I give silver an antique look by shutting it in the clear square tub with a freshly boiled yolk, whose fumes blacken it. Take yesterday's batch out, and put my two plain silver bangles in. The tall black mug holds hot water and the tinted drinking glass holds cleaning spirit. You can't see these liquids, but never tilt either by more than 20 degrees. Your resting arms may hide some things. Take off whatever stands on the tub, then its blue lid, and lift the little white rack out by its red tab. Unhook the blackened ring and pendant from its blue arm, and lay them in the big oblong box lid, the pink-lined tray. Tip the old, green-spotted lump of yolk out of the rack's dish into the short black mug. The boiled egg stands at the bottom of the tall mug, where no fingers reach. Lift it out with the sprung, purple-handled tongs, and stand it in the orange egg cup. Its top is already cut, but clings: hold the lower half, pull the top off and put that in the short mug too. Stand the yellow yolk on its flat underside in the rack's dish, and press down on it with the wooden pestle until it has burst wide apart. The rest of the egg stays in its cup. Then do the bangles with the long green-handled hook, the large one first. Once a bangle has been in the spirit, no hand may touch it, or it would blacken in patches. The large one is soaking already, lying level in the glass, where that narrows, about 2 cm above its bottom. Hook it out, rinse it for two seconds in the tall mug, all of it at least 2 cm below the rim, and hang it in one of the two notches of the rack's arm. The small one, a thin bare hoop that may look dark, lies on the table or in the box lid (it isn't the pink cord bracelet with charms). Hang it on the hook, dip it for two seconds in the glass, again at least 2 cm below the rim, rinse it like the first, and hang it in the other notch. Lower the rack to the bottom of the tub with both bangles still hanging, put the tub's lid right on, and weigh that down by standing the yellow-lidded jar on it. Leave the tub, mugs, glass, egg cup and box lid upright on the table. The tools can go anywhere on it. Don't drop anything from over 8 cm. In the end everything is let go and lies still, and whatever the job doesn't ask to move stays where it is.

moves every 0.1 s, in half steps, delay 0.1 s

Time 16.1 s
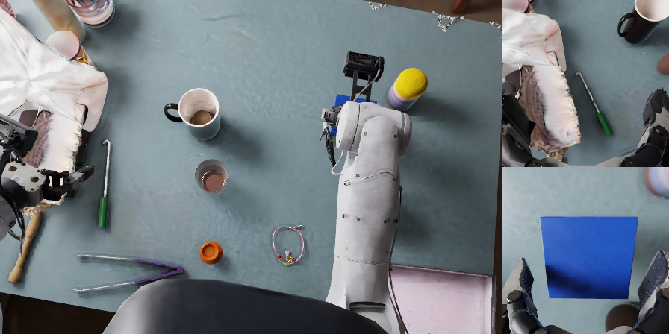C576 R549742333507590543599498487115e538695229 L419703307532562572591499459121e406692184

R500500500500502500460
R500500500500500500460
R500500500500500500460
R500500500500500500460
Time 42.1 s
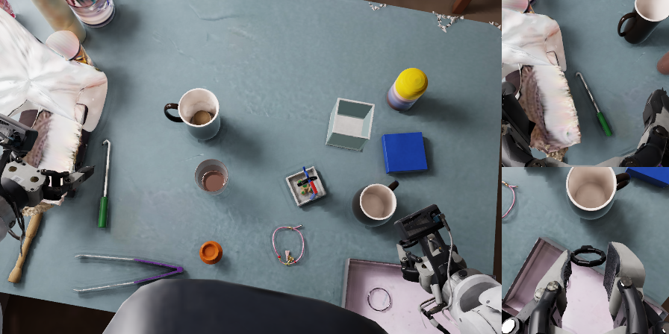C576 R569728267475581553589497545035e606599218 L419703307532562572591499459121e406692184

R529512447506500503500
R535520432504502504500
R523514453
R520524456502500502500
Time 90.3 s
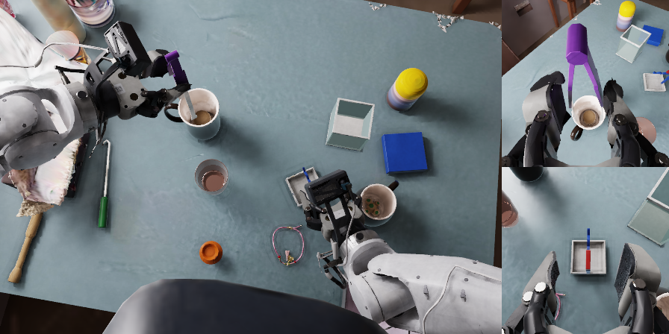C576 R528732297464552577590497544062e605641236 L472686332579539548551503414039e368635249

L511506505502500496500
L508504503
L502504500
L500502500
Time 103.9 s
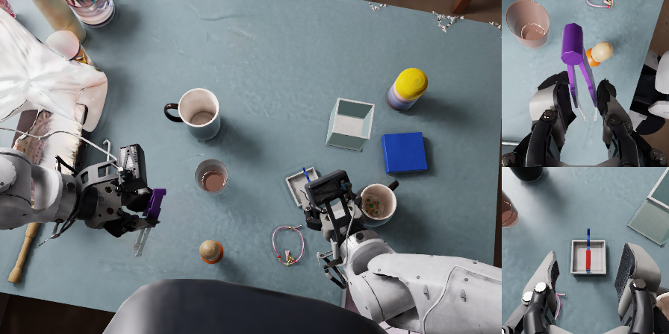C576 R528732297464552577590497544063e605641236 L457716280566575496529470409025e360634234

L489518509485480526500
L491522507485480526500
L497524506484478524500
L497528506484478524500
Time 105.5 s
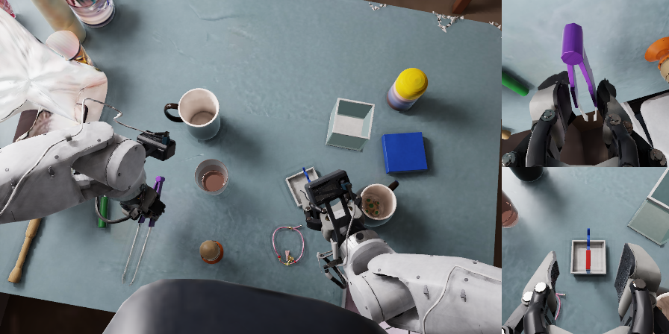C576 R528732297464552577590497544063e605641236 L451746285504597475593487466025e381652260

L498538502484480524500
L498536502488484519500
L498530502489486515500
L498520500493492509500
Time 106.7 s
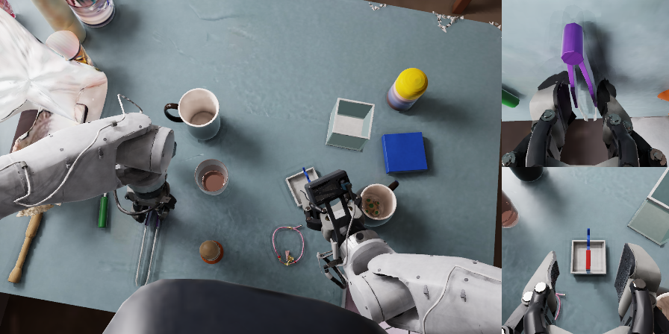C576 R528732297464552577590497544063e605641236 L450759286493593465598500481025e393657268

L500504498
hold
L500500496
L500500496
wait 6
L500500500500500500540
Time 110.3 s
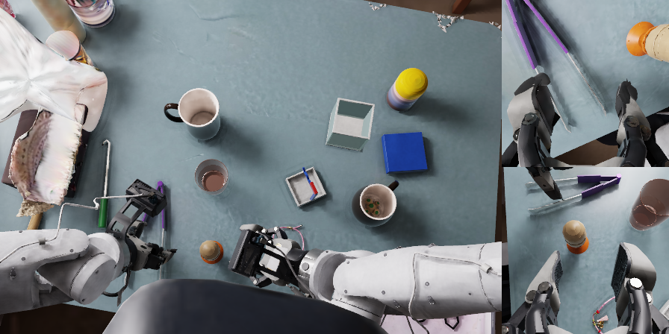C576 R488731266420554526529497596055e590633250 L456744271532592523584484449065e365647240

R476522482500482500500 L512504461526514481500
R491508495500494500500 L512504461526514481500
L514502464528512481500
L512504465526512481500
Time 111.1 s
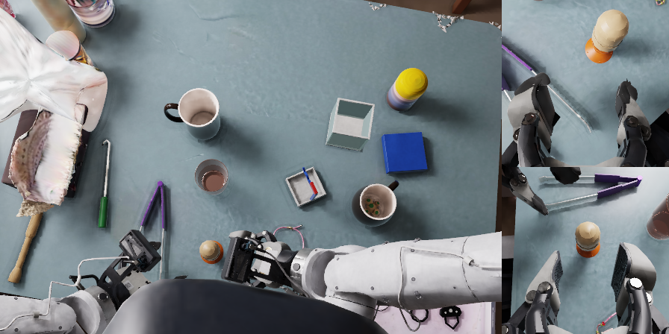C576 R485733264418554520522497598055e587635252 L463741259561564547568488428065e363650233

L513506491517506488500
L512506497515506490500
L518498502521510486500
L514500501519510488500
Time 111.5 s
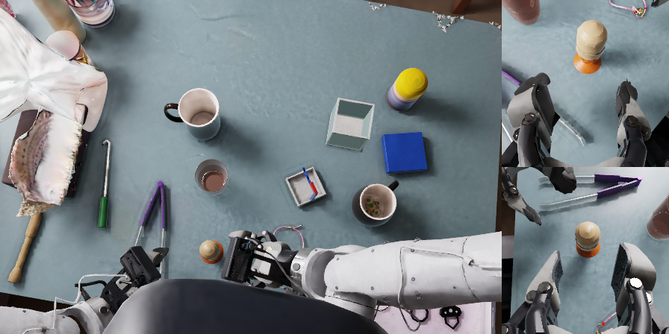C576 R485734264418554520522497598055e587635252 L467741257570550551563492422065e365656232

L508502503513506493500
L509500507511506493500
L511500509513506493500
L509500511513504493500
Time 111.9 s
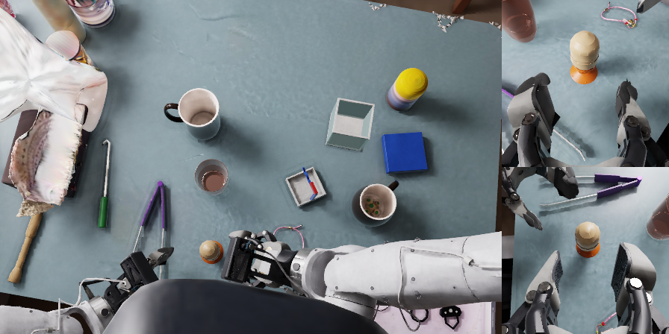C576 R485733264418554520522497598055e587635252 L469740258576539552558496418065e367660233

L509498509513504493500
L505498508510504495500
L502500504
hold
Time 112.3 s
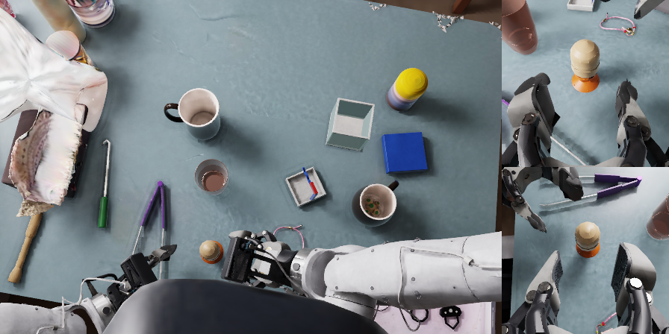C576 R485733264418554520522497598055e587635253 L470740259578534553556499417065e368662233

hold
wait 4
R488516501 L513512509
R476532504 L526524517
R468534503 L532524523
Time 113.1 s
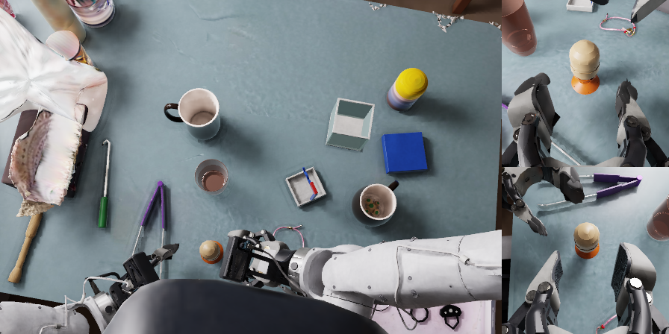C576 R484735264419554520522496598055e586637253 L472741259579533552556499417065e369664234

R470526505 L528516521
R474520505 L524512518
R482516504 L518510514
R486514501 L515506513
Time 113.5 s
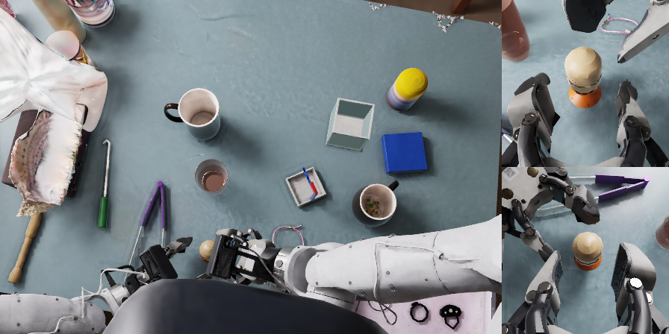C576 R478741265418554520522496598055e580642256 L478745263579533552556500417065e373669236

R488510501 L513506511
R488508501 L511504511
R490508503 L509504509
R490508503 L509504509
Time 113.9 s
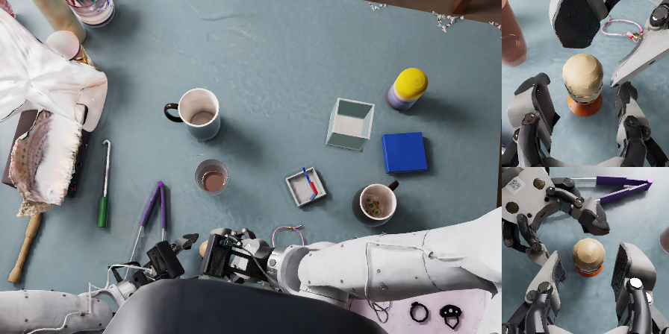C576 R475742266418554520522496598055e578645256 L480746265579533552556500417065e375670236

R490508501 L509504509
R492506501e500514498 L507504509
R496504500e504510496 L505502506
hold
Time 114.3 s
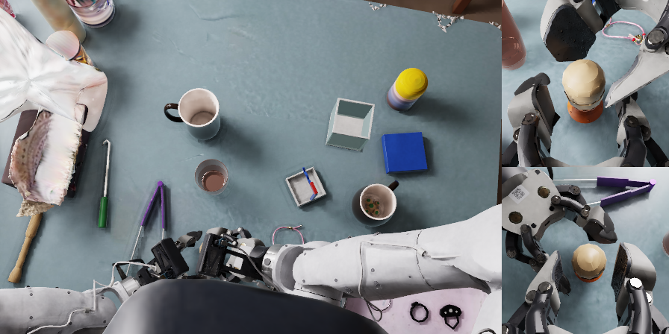C576 R474743266418554520522496598055e577646256 L482746266579533552556500417065e376671237

hold
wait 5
R500500500500500500494 L500500500500500500494
R500500500500500500494 L500500500500500500494
R500500500500500500489 L500500500500500500489
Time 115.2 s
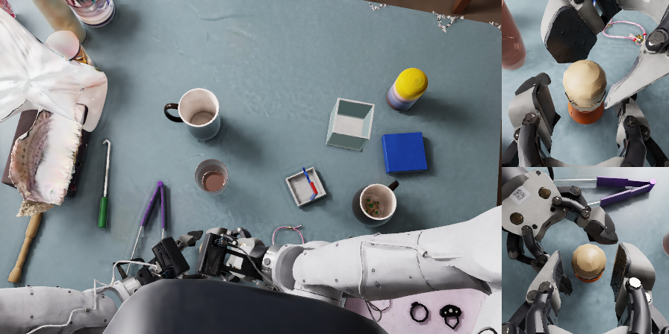C576 R474744266418554520522496598050e578647256 L482746266578533553556500417061e376671237

R500500500500500500489 L500500500500500500489
R500500500500500500489 L500500500500500500489
R500500500500500500489 L500500500500500500489
R500500500500500500489 L500500500500500500489
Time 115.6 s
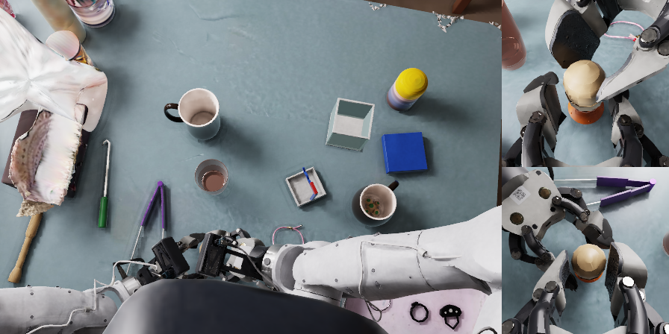C576 R474744266418554520522496598036e578647256 L482746266578533553556500417047e376671237

R500500500500500500489 L500500500500500500489
R500500500500500500494 L500500500500500500489
R500502500500500500494 L498500500500500500489
R500502500500500500494 L498500500500500500494
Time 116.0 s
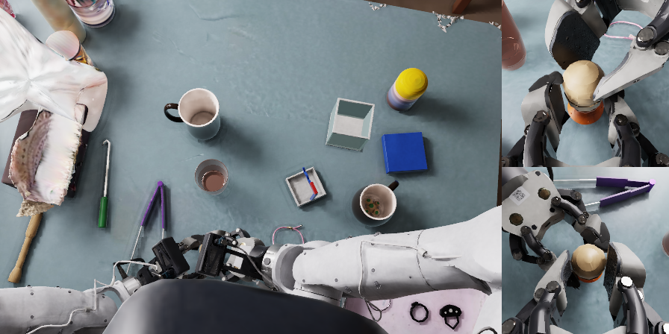C576 R474744266418554520522496598036e578647256 L482746266578533552556499417041e376671237

R500500500500500500504 L500500500500500500494
R502500500 L500500500500500500494
R502500500 L500500500500500500504
R500500500
hold
R500490500
R500480500
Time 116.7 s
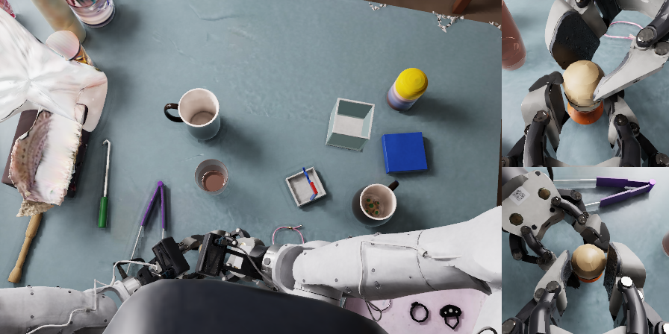C576 R474743266418554520522496598036e578646256 L482746266578533552556499417041e376671237

R500472500
R500472500
R506462503
R513454505500504500500
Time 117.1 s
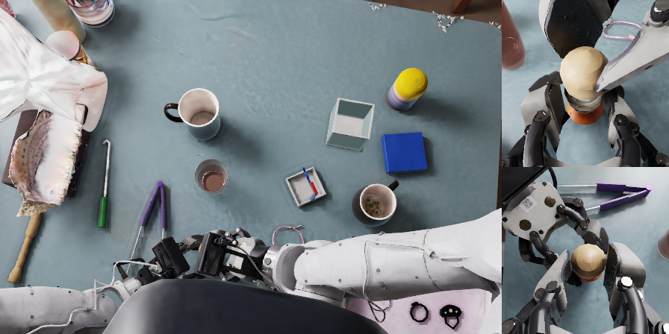C576 R474738266419555520522497598036e581642255 L482746266579533552556499417041e376671237

R538468514498512498500
R558488520498518496500
R573500523497522494500e559494464
R572502519495522494500e560496458
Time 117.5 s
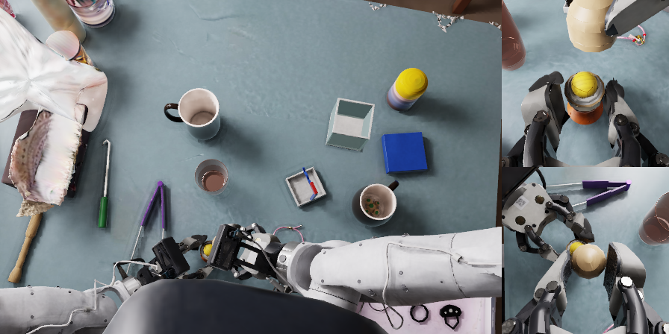C576 R483734269422556526530497595036e587638252 L482746266579533552556499417041e376671237

R572500521496522496500
R572500521496522496500
R546500513498514496500
R546500513498512496500
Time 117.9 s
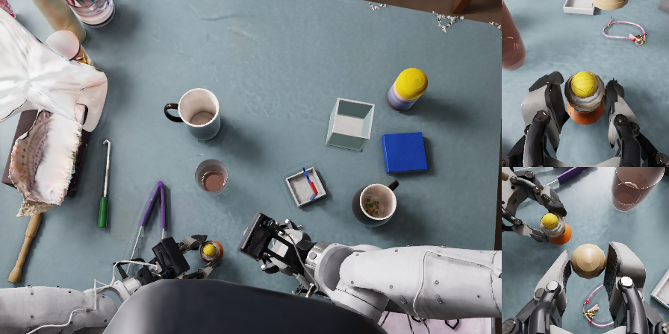C576 R496735273428559536544499590036e597637245 L482746266579533552556499417041e376671237

R558500516498516496500
R574502521495522494500e545494451
R545500511498514496500e531500467
R544496514498514498500
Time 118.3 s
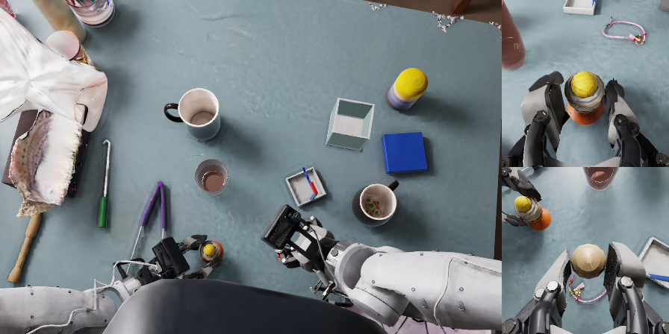C576 R509736277435563542554500584036e604635238 L482746266578533552556499417041e376671237

R556496518498518496500
R575502523497522494500
R543500512498512498500
R543500512498514498500e523500466
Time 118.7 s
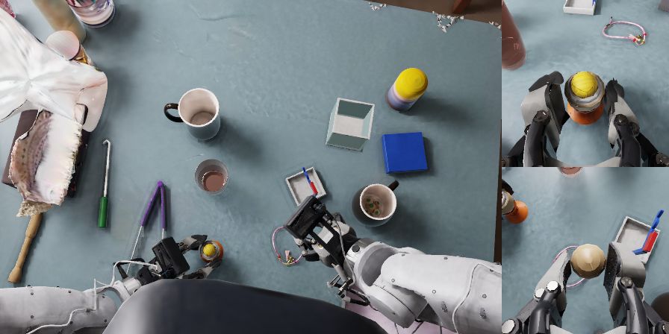C576 R520735280441565548563500577036e608634231 L482746266578533552556499417041e376671237

R560500518498518496500
R573500523497522494500
R544498516498514496500
R546500515498514496500
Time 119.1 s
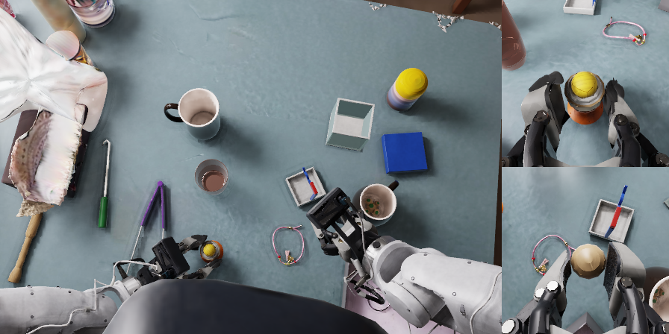C576 R531736283449568553572499570036e612633224 L482746266578533552556499417041e376671237

R562502518498518496500
R577502522498522496500e521504452
R548500515498514498500e515506466
R542498516498512498500
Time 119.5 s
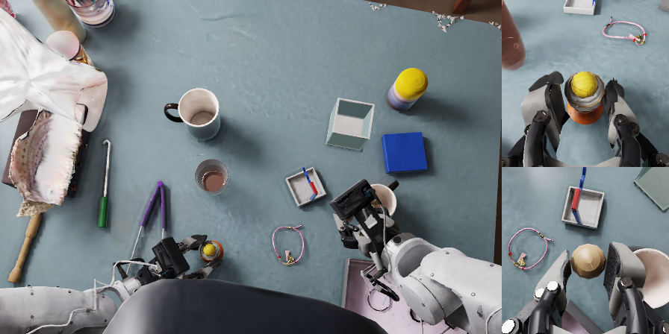C576 R543736287457570557579499561036e615633218 L482746266578533552556499417041e376671237

R546500515498514496500
R552500519500516496500
R544500514498512496500
R535500510498510496500
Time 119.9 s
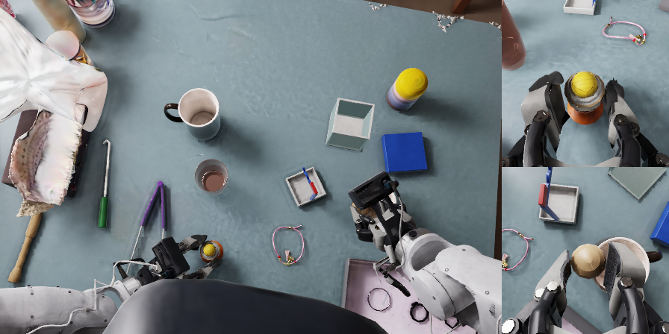C576 R551737289464572559584498554036e617633215 L482746266578533552556499417041e376671237

R527502509500508498500
R523506506500506500500e505508487
R519506504500506500500e503508490
R515506505
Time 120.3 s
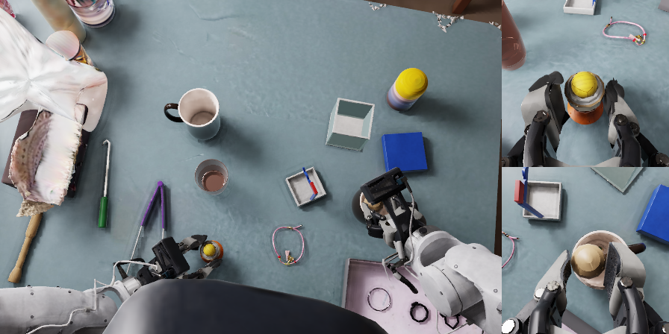C576 R556737290467572561587498550036e617633213 L482746266578533552556499417041e376671237

R513506505500504498500
R513504505500504498500
R513504505500504498500
R509502505
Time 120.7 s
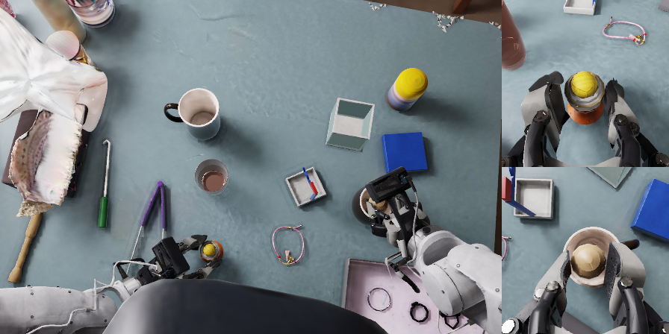C576 R558738291469573561588497548036e617634212 L482746266578533552556499417041e376671237

R504502504
hold
hold
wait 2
R500498500500500500514 L500500500500500500522
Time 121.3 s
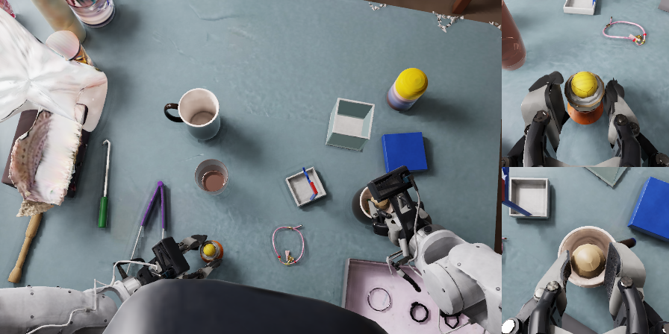C576 R559739291470573561588497547036e617634212 L482746266578533552556499417041e376671237

R500498500500500500510 L500500500500500500522
R500498500500500500507 L500500500500500500516
hold
hold
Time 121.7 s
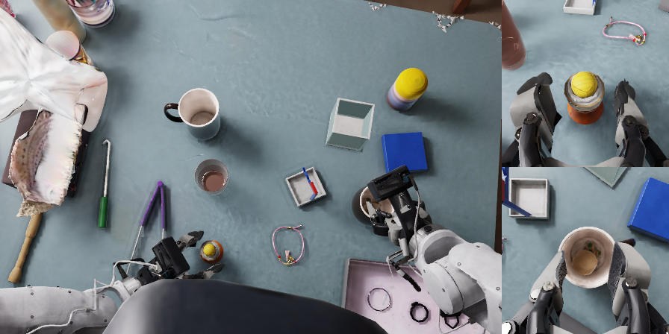C576 R559738291470573561588497547046e617634212 L482746266578533552556499417061e376671237

hold
hold
hold
R490482497498500500494 L481484488
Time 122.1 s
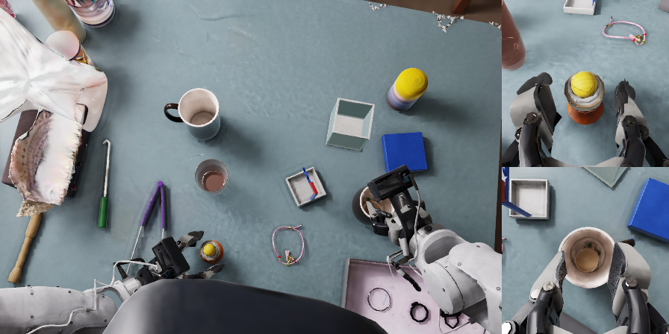C576 R559738291470573561588497547046e617633212 L482746266578533552556499417061e375670237

R479462494494500499494 L463468476
R455470491489496493500 L445464475492494505500
R435488489487494489500 L438468482487490507500
R422498484485490489500 L436470488485488510500
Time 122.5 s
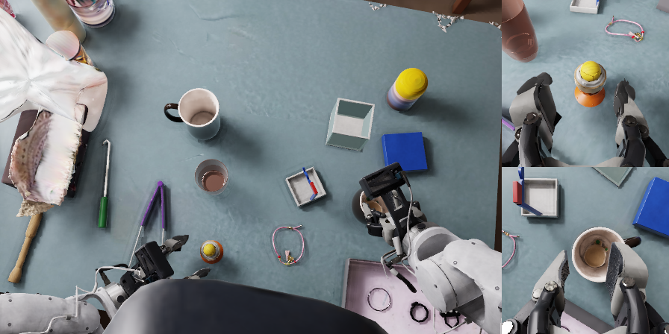C576 R552734289473579555588496548040e616632216 L472740263575537554559498419061e369662234

R422502480485490491500e472502565 L435480491485488510500
R424502480485492489500e466508566 L433486495483486510500
R421504478483492492500 L431492495483486512500
R419502478483492492500 L431492495483486512500
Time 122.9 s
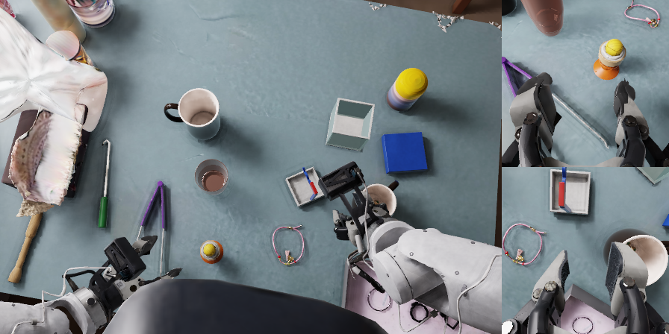C576 R538735284477587544585496553040e609631230 L458737263566549557567495426061e362649230

R424502480483492490500 L429496495481486512500
R424502484485492489500 L429498495483486510500
R426502485485492489500 L429498497485486510500
R424504482483492490500 L427500497483486512500
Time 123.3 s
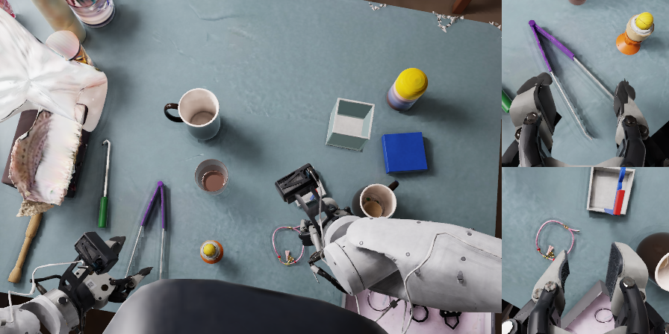C576 R524736280483593532582496557040e597632244 L443738263556561556575492434061e359638226

R424502484485492489500e431516555 L429498497483486512500
R424502484485494489500e429518551 L430496501485486512500
R422504484483494492500 L430498501483484512500
R424502484485492491500 L430498501483484512500
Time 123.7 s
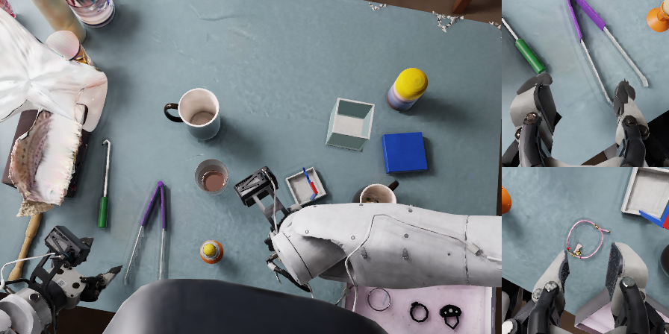C576 R512737276489597521580497560040e585633253 L430738263546571554581491442061e358628222

R426502483485494489500 L430496501485486510500
R424504482483494490500 L428498501485486512500
R424504484485494491500 L428500501485486512500e506456497
R424502484485494491500 L432498501485486512500e508458501
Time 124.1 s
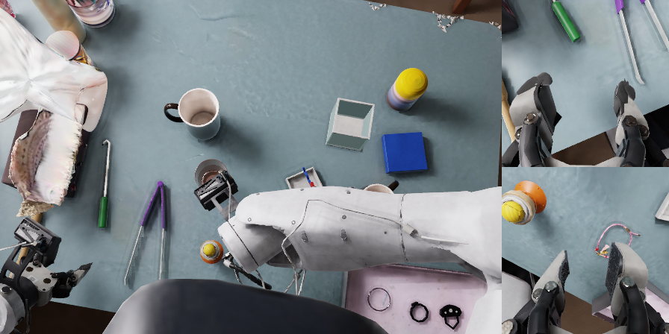C576 R496737271496600507577498564040e566635261 L413739265532581549588492454061e358618219

R424502482483494490500 L427502493483486512500
R424502484483494490500 L427502493483486512500
R436502486487494491500 L428504499483488512500
R451502491491496495500 L436506503487488511500
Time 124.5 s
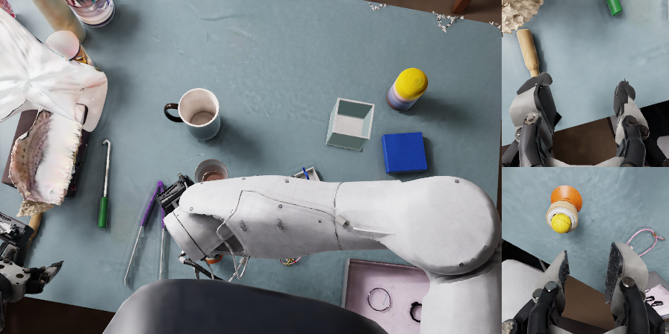C576 R483738267504600496574500568040e549636264 L399740263521589540593495464061e359612218

R463502492494498497500 L446504503489490509500
R471502493494498497500 L458504500491492507500
R479502496 L472502505496494504500
R490502499 L480504502496496502500
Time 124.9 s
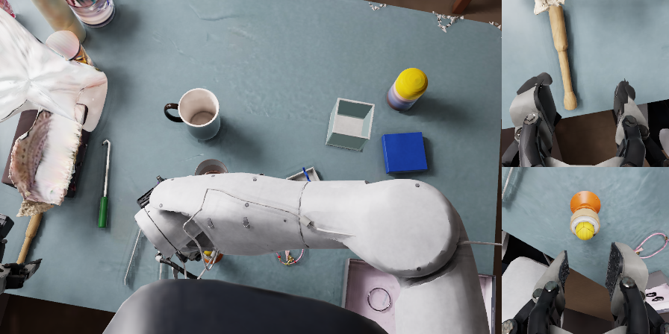C576 R478738266506599492573501569040e542637263 L389741264514592536595498470061e360609217

L480506500494496503500
L480506500494496503500
L486506501496496502500
L488504501
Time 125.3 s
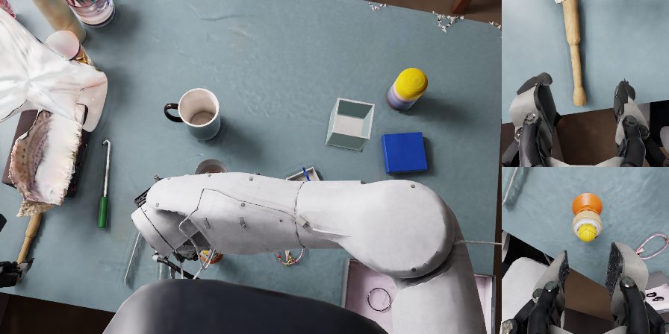C576 R477738266506599492573501569040e541637263 L385743264511594533596499473061e360610217

L490504501498498502500
L490504501496498502500
L490504501
L492504503498498500500
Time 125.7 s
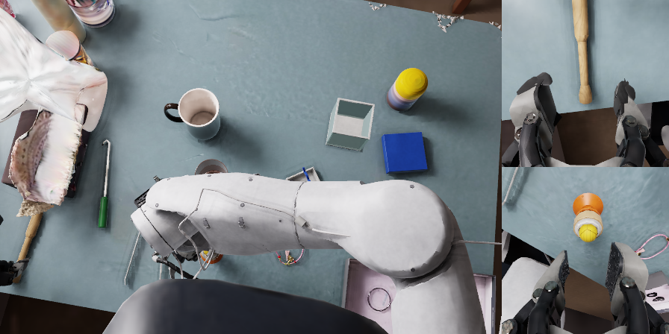C576 R477738266506599492573501569040e541637263 L383743264509595531596500474061e360610217

L496502500
L502502500
hold
hold
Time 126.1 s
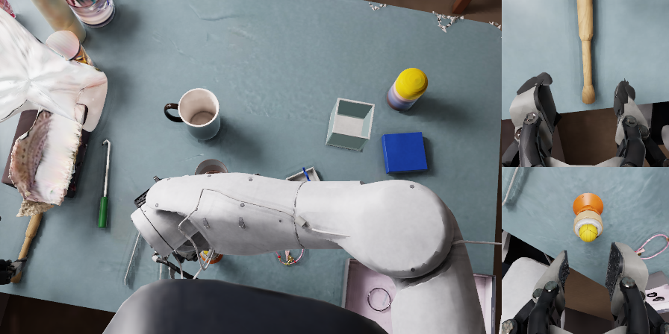C576 R477738266506599492573501569040e540638263 L383744264509595531597500474061e359610217

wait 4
R502514500
R502526500
R504528498
R502516498
R500512500
